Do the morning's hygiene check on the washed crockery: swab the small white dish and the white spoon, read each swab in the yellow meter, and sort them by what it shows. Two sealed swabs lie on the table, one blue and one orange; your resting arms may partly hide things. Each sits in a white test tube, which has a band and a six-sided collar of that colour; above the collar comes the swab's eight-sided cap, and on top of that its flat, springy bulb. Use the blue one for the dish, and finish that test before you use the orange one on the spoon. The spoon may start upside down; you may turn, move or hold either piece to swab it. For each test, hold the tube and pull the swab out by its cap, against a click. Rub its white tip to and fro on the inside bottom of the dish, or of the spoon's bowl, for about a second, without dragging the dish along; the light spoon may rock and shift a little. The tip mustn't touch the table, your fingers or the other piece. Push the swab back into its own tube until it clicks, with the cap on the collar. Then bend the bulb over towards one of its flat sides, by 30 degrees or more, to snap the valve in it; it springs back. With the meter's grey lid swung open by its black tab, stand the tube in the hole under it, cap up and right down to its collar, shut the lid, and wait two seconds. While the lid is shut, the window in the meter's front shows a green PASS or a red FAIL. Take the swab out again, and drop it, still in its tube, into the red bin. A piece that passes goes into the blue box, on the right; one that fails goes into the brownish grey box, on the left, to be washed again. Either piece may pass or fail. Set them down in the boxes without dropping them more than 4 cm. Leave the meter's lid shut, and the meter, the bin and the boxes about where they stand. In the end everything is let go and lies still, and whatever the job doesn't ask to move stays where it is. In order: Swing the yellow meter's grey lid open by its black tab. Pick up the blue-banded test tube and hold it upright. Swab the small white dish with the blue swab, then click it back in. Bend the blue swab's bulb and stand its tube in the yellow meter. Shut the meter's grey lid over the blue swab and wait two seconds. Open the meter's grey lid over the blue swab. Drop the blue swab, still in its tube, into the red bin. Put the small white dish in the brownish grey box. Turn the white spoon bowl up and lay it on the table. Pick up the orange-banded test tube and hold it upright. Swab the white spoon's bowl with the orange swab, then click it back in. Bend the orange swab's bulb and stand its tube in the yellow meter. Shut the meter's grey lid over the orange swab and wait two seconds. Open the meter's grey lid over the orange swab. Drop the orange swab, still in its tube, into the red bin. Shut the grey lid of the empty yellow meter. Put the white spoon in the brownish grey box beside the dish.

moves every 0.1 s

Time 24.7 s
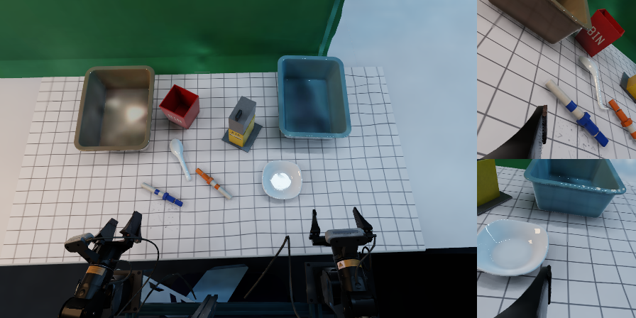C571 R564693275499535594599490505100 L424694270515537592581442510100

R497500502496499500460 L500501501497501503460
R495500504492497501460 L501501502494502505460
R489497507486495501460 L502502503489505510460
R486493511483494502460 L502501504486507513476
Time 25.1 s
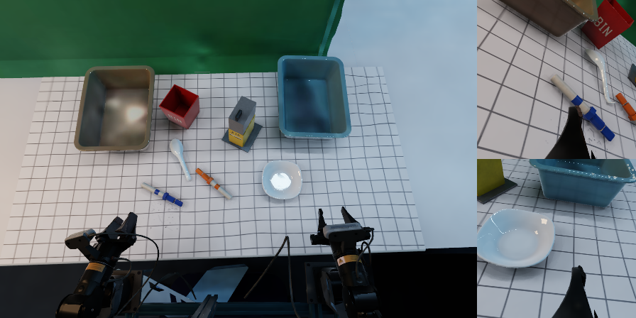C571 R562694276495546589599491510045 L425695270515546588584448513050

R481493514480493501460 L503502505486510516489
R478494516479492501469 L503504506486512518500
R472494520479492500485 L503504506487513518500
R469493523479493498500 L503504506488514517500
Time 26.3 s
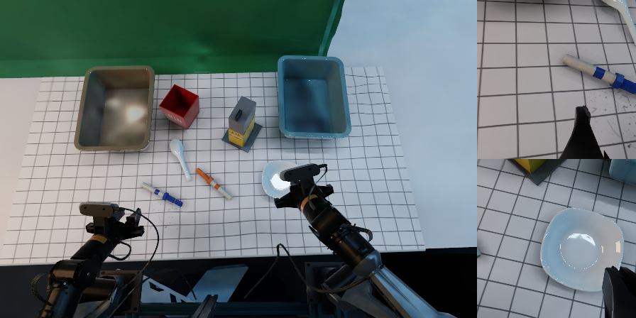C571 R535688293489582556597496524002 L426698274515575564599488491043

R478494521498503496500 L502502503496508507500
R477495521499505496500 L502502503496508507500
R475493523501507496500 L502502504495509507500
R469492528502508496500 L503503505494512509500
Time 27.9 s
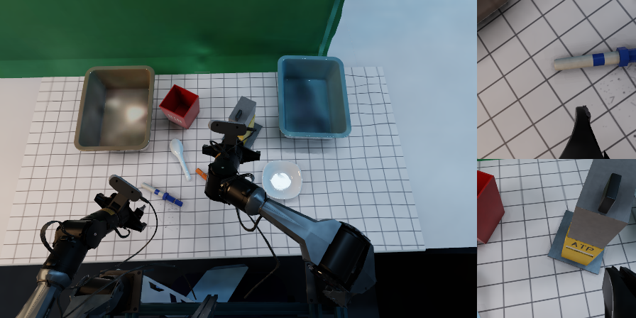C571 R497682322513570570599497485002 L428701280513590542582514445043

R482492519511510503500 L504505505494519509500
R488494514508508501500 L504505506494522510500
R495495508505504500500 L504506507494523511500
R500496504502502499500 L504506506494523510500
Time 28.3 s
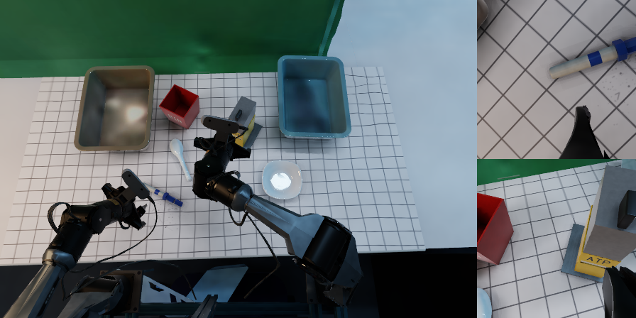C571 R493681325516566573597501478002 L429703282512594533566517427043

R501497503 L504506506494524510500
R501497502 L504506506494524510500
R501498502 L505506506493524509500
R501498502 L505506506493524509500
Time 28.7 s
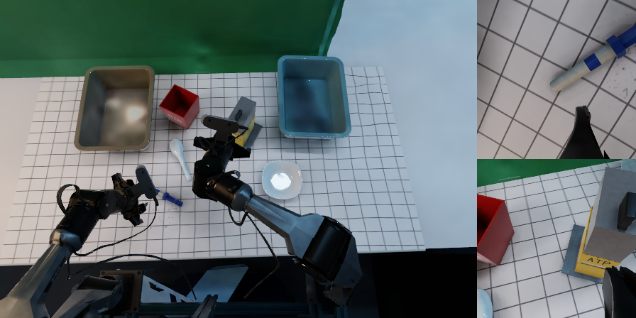C571 R493681325516566574597501478002 L429705285510596524543518411043

R501498502 L504506506494525508500
R501498502 L504506505494525508500
R501498502 L504506505494525507500
R501499502 L504506505493525507500
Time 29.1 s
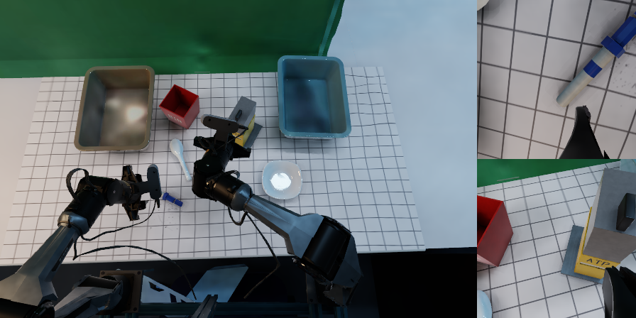C571 R493680325517566574597501477002 L430706288508598517516516403043

R500499502 L504506505493525507500
L504506505493525507500
L504506505494525506500
L503506505494524506500
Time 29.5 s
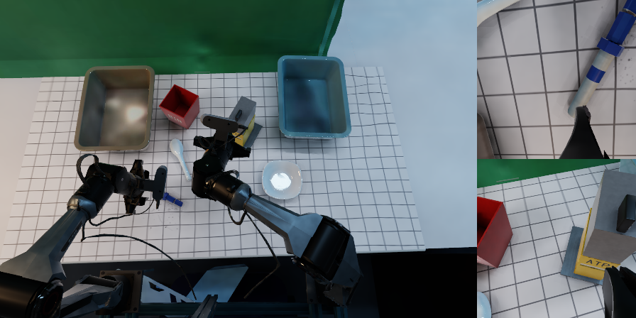C571 R493680326517565574597500477002 L431708291505599510488510401043

L503506504494523505500
L503504502495518504500
L503504502494518504500
L503505502494519504500
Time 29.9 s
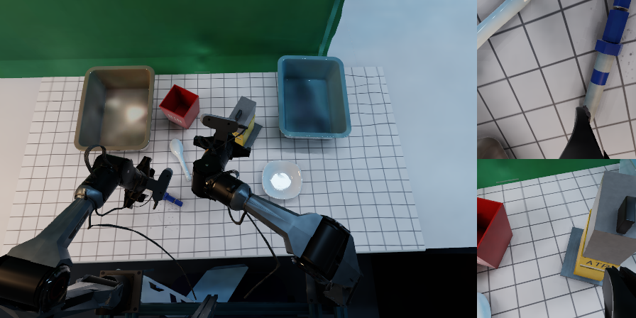C571 R493680326517565574597500477002 L432709293502600505467506406043

L502505501495516504500
L501503499496510503500
L501502498497505501500
L501501497497502501500
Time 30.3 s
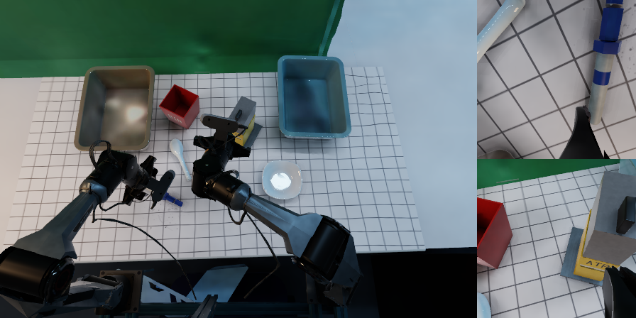C571 R493680326517565574597500477002 L432709294500600503457503410043

L501502497
L500502497
L500502497
L501501497
L501501497
L501502497
L501502497
L501502497
L501501497
L501502497
L500501498
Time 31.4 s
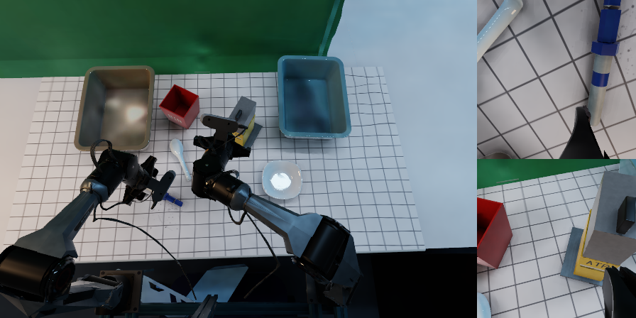C571 R493680326517565574597500477002 L432709294500600502457501410043

hold
hold
hold
hold
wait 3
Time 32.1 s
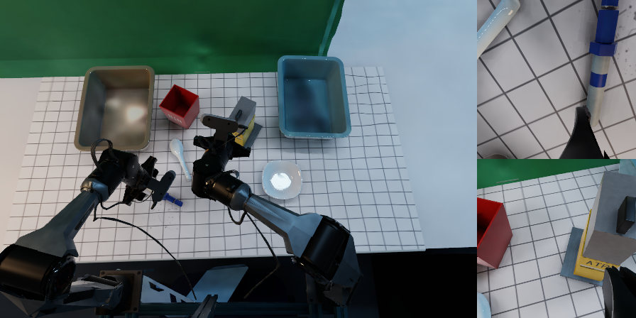C571 R493680326517565574597500477002 L432710293500600500457500410043

hold
R504500505 L501507500
R508500510500499500500 L502515500500501500500
R514498520 L504527501501502500500
R518496529501498500500 L504537501
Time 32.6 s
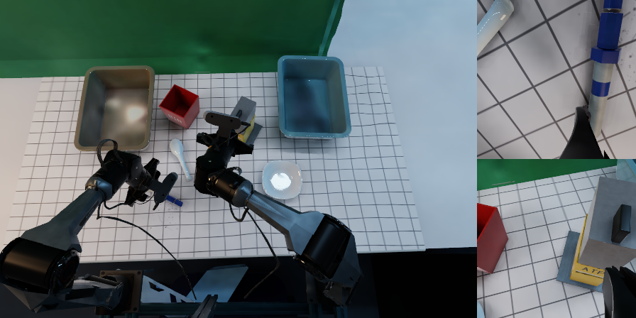C571 R496680329519565574597499476002 L433715293499600499456499410043

R518487531501497500500 L503533502
R516478530502496500500 L502525502
R514476530502495500500 L501513501
R515477531501495501500 L500507500
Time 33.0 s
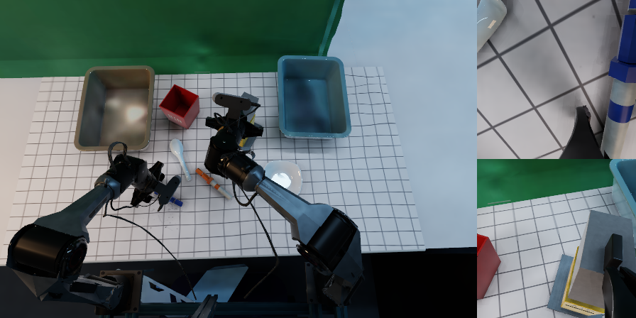C571 R501674339517563575598498479002 L434722294500600500455500411043

R515481533502495501500 L500504499
R515485534502495501500 L500503499
R516492536502495501500 L499503498
R516497537501495501500 L499503499
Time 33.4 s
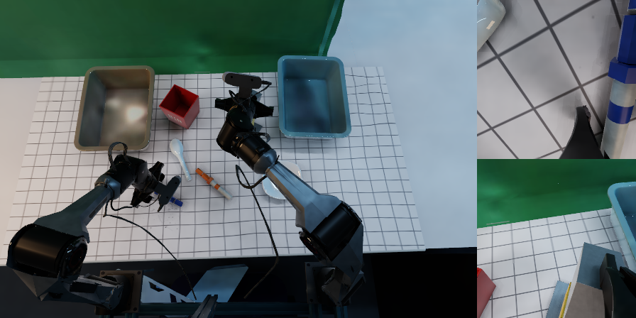C571 R507669350515561577598499483002 L434722294500600500455500411043

R516502537501495501500 L499503499
R515505537501494501500 L499503499
R509505525501495501500 L499503499
R508507522501496501500 L499503499
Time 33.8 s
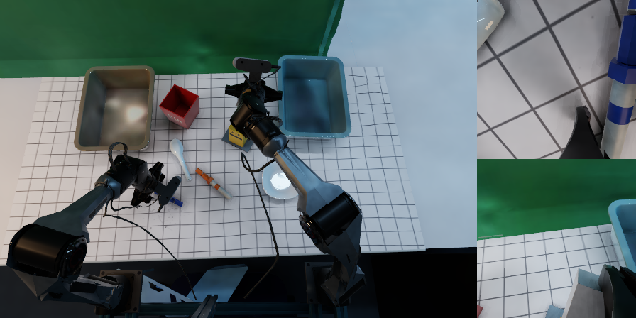C571 R512670360512561579599498487002 L434722294500600500455500411043

R507509520501496502500 L500502499
R508509521501496502500
R505507516501497502500
R503508513501498502500
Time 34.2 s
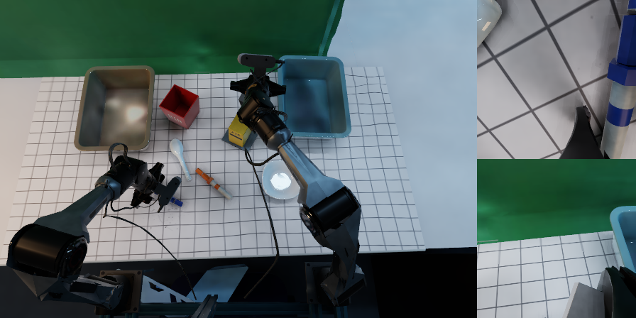C571 R514673366510560579599498489002 L434723293500600500455500411043

R502508510501498502500
R502508510501498502500
R501508509501498502500
R501508508501498502500
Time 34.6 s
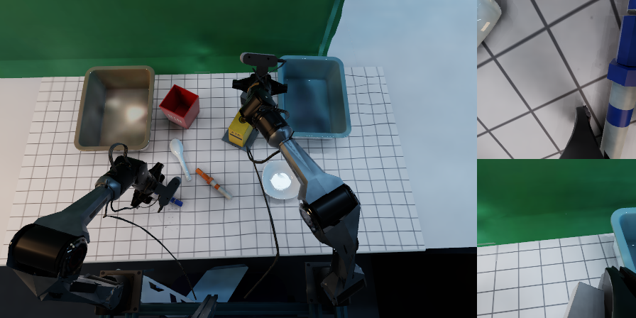C571 R515675368509560580599499489002 L434723293500600500455500411043

R501509508501497501500
R501509508501497501500
R501508506
R501507504
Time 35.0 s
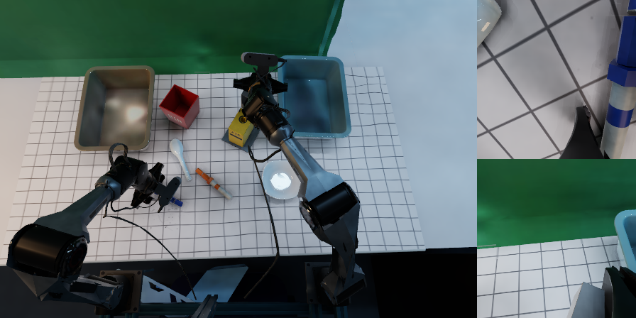C571 R515676370508559580600500491002 L434723293500600500455500411043

R501505502
R500504502
R500504501
R500504501
R501504501
R501504501
R500504501
R501504501
R501504501
R501504501
R501504501
R501504501
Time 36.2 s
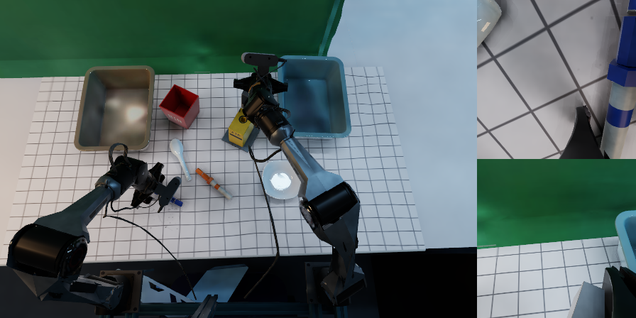C571 R516677370507559581600500491002 L434723293500600500455500411043

R500503501
R500502500
R500502499
R499502500
R500502499
hold
R499502499
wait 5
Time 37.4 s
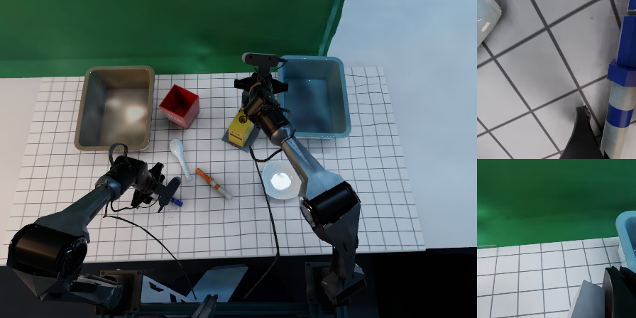C571 R516677371507559581600500492002 L434723293500600500455500411043

R495494492498497501539 L500500500500501500460
R491487484496493501539 L500500500500501500460
R487480473494488502525 L500500500500501500472
R486472466494485502506 L500500500500501500485
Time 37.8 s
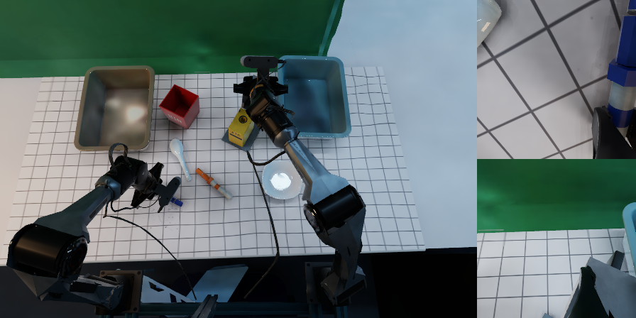C571 R514676365500564577600500500040 L434723293500600500455500411016

R487471467495485502500 L500500500500501500485
R488477464494485502500 L500500500500500500485
R490485459493484502500
R493490462493486501500
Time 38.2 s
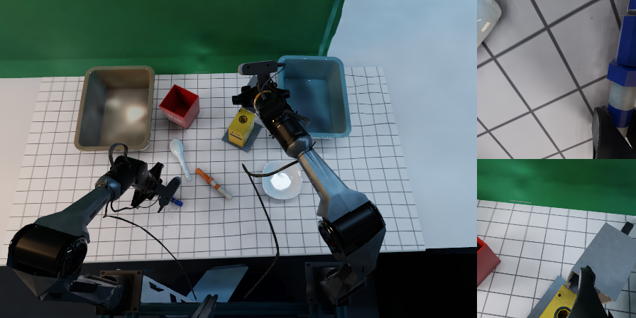C571 R510671353486570570598502517041 L434723293500600500455500411016

R493490461494485502500 L500497500503499499490
R493490458494484503500 L500494501506498499490
R495490461495486503500 L500492501506497499490
R496489461496485504500 L500488502510495498490
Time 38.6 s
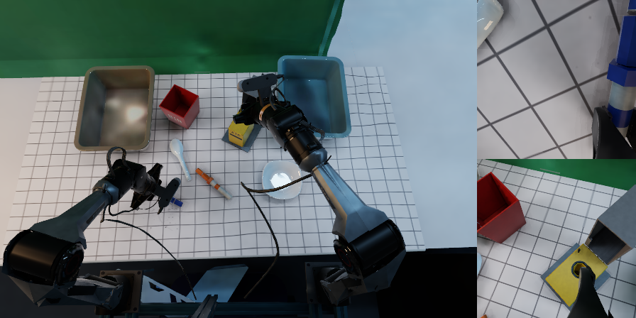C571 R508670340474575561594505534041 L434721293500600505456505410016

R495489459497485504500 L500484503514493498490
R495489462498485505500 L500483503515493497490
R494489460499485506500 L502483504515492496490
R495489458499484507500 L503483504515492494490
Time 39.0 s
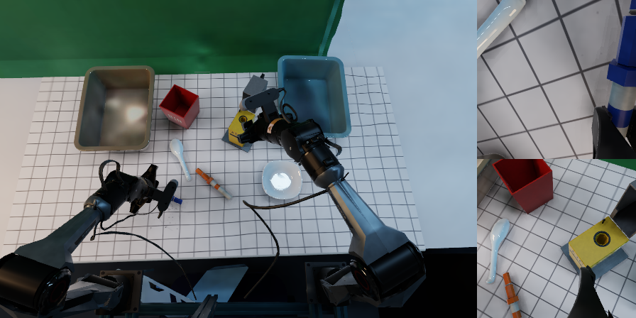C571 R507670327461576552586511549041 L434717293502598521463520409016

R495489460500485506500 L504483504514492493490
R494489460501485507500 L507484504514493492490
R493489458502485508500 L510484504514493491490
R493489459503485509500 L511484504514494491490
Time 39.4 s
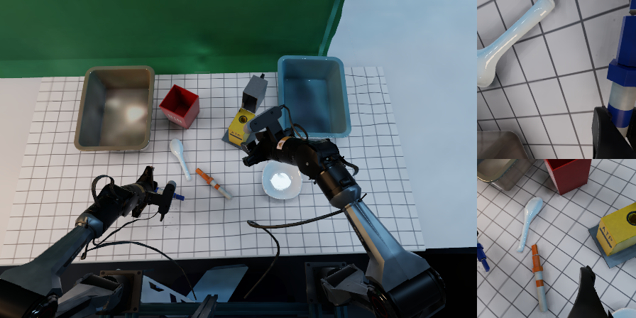C571 R506669313448574543576517563041 L436712293507593535472536411016

R493488458504485510500 L514485504514494489490
R493488457505486511500 L517485505514495488490
R493489459505487510500 L518486505514495488490
R483497468506488510500 L524485505513495485490
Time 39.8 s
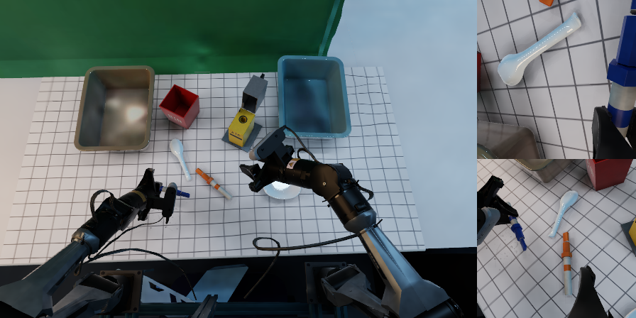C571 R505668299435567536563522574041 L441709294514586549481551416016

R473505477506489510500 L529484505513495482490
R477503488505493507500 L522487504510496485490
R486496496505497505500 L524486504508496483490
R494493501503500503500 L528485504507497480490
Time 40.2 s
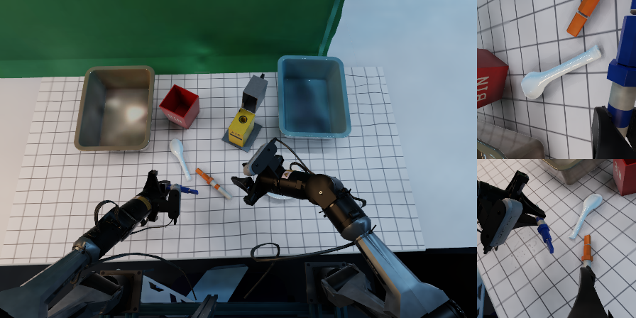C571 R499671294428562532556523580041 L448706294525578558493561421016

R497493502502501502500 L533483504506496475490
R498494502 L534482504505496473490
R498494502 L534482504501496472490
R498494502 L534483503499498472490
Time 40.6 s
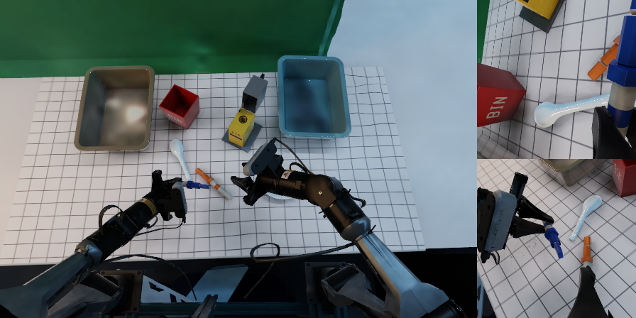C571 R499671294428561533556523580041 L458702296542565563514564425016

R498494501 L534485501496499473490
R498494501 L532486501495499473490
R498494501 L531486501493499473490
R499494501 L531486501492500474490
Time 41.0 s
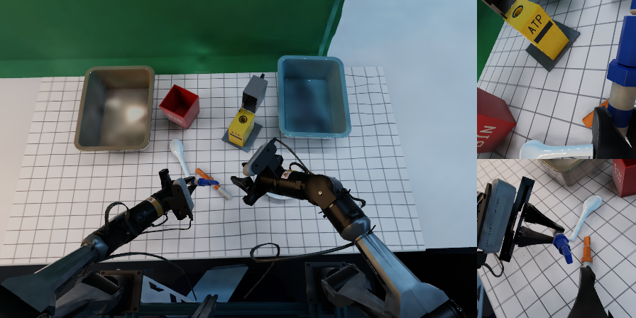C571 R499671294428561533556523580041 L469698295559554561531554422016

R499494501 L530486501490501475490
R499494501 L529485502489501475490
R499494501 L529483504489502475490
R499494501 L528481505489502475490
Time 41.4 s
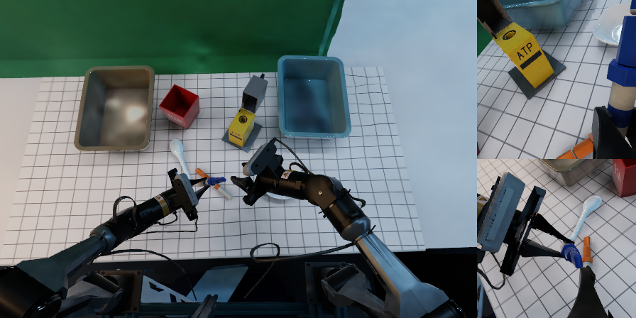C571 R499671294428561533556523580041 L478696294572544553541534415016

R499495501 L519484506492502482490
R499494501 L517485506493502485490
R499495501 L516487506493502486490
R499495501 L516487505492502486490
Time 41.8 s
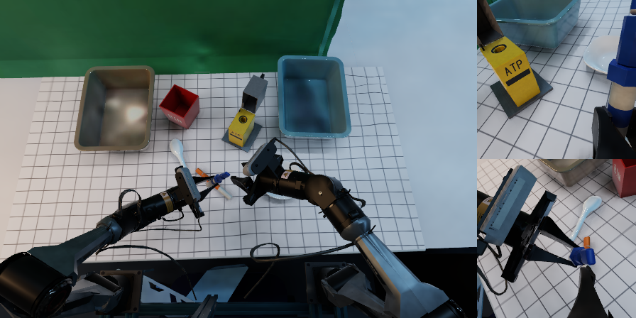C571 R499671294428561533556523580041 L484694294580537547543519412016

R499495501 L512488505495501489490
R499495501 L510489505496501490490
R499495501 L509490506496502491490
R499495501 L510489506495502491490
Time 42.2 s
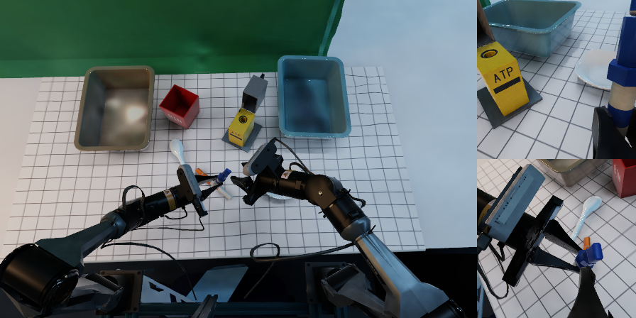C571 R499670295428561533556523580041 L487693294584533543542510410016

R499495501 L510489505495502491490
R499496501 L510489505495502491490
R499496500 L508490505497501492490
R499496500 L505491506499500494490
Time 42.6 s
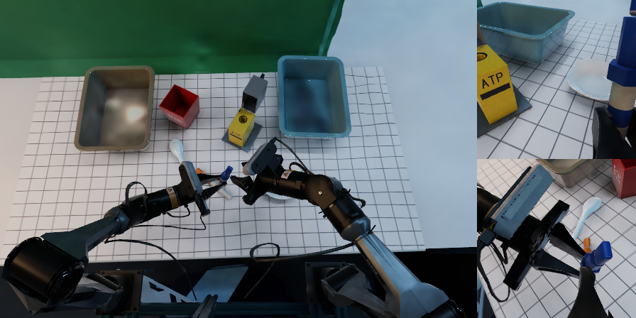C571 R499670295428561533556523580041 L490692294587530539540502409016

R499496500 L503492506500500496490
R500497501 L502492506501500496490
R500496501 L502492506501499497490
R500497501 L501493506501499497490
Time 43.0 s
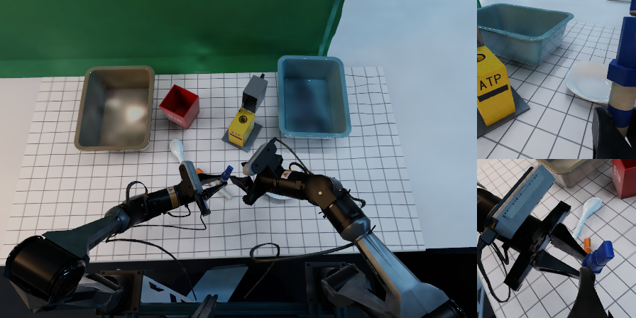C571 R499670295428561533556523580041 L490691294588529539540501408016

R500497501 L501493506
R500497501 L501493506
R500497501 L501493506
R500497501 L501493506
R500497501 L501493506
R500498500 L501493506
L500493507
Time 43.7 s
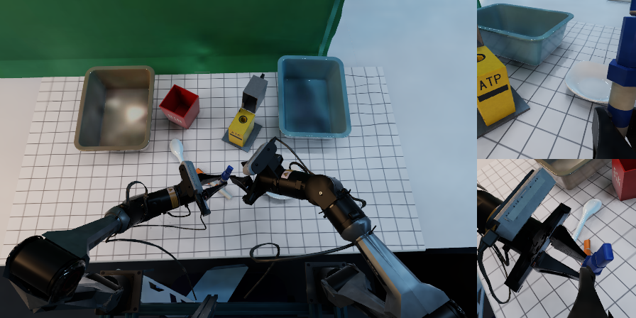C571 R499670295427560534556523580041 L490691294588529539540501408016

L500493507
L501493506
L501493506
L501493506
L501493506
L501493506
L501493506
L501494505
L500496504
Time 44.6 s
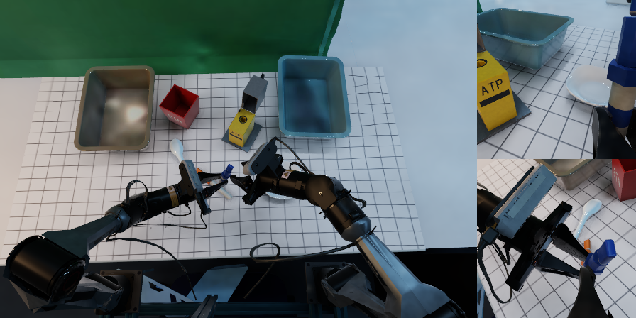C571 R499669295427560534556523580041 L490690295588527539540501408016

L500498503
L499499503
L499499503
L500499502
L500499502
L500499502
R496503502501499500500
R492506503
R488510505501498500500 L500499502
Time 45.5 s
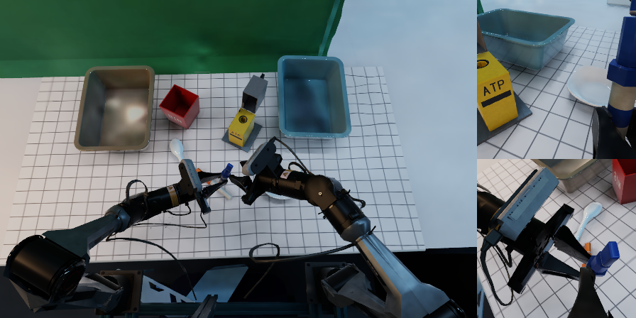C571 R497669295427559534555522580041 L490690296588527539541501409016

R487514507501497500500
R487515507501497499500
R489514505
R492512504
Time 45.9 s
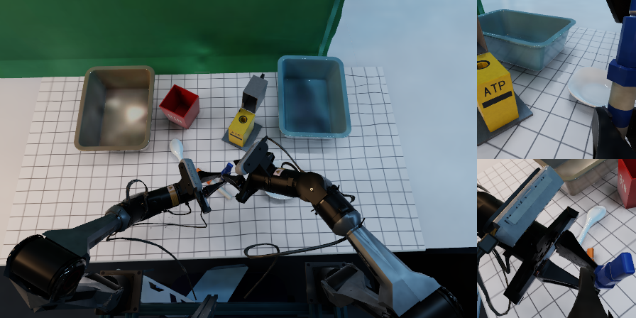C571 R494672296426558534553521582041 L490690296588527540541501409016

R493511504500498499500
R493511503
R492511503
R492511504500498499500
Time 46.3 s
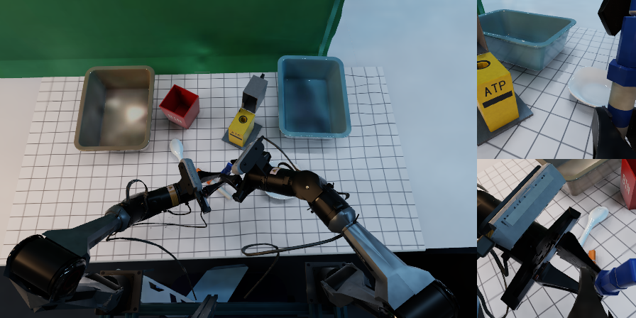C571 R492673297425558533552521582041 L490690296588527540541501409016

R494509504
R496507503
R497505502
R498505501
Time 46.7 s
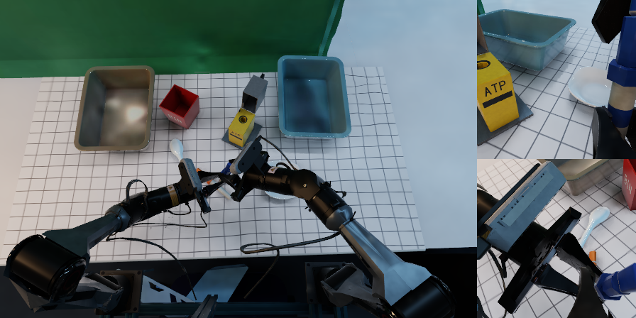C571 R491674298425558532552521583041 L490690296588527540541501409016

R498505501
R498505501
R498505501
R498505501
R498506501
R499504501
R499503501
R500502501
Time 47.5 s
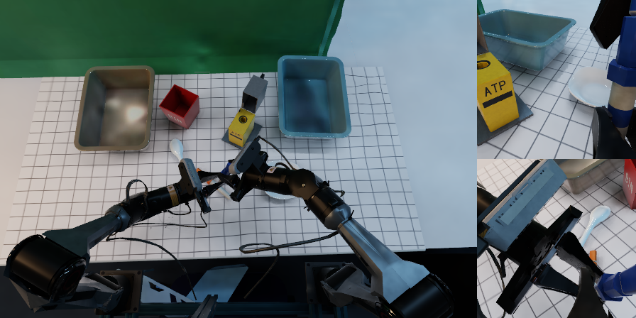C571 R490675298425558532552521583041 L490690296588527540541501409016

hold
hold
hold
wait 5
R500500500500500500460
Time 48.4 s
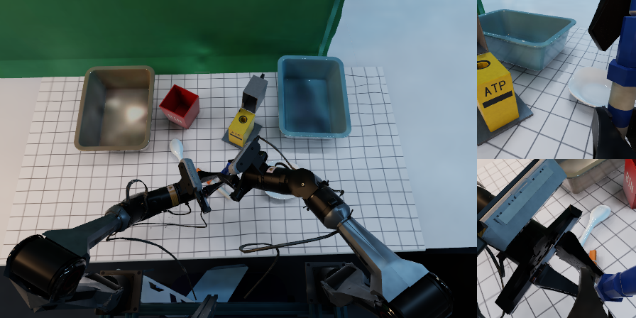C571 R490675298425558532551521583033 L490690296588527540541501409016

R500500500500500500460
R499500499500500500474
R499500499500500500485
R500500500500500500485
R500500500500500500485
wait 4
R501497500
R502494500
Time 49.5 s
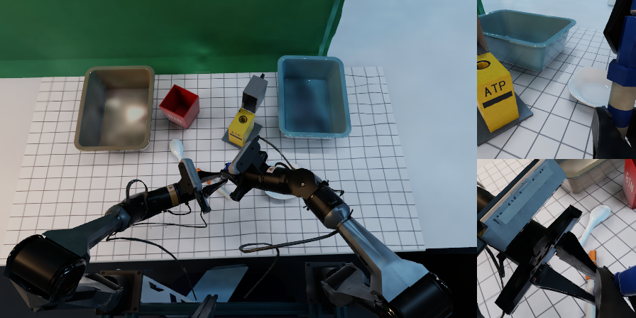C571 R490675298425558532551521583015 L490690296588526540541501409016

R503487501
R505480500
R509464501 L499502499
R513449502 L499504498
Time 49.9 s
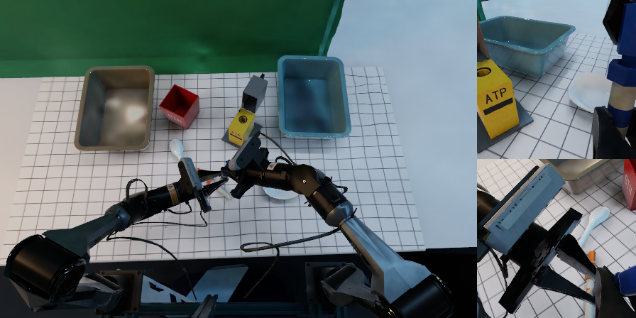C571 R491670299425559531551521583015 L491688296589524540541501409016

R518437503 L498506498
R521438501501501500490 L498506498
R528470497500506497490 L498505498
R534501493499511494490 L499505498
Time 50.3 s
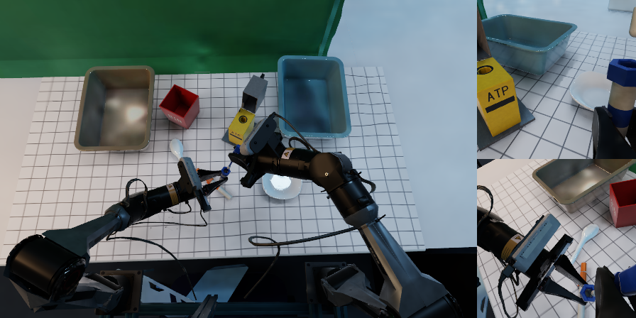C571 R497653300426558534553520582015 L490688297588525540541501409016

R537523492499514493490 L499505497
R527521496499511495490 L499505498
R528521498501512495490 L499505498
R531522498501514495490 L499505498
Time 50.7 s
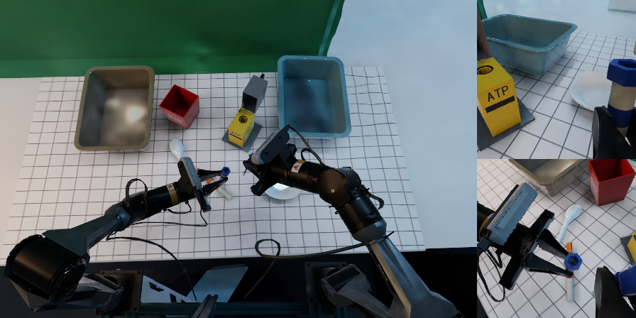C571 R506661298434563541564518575015 L490688297588525540541501409016

R536527497501516494490 L499505498
R528520498501512495490 L498505498
R529519498502512495490 L498505498
R532522498502514495490 L499504498
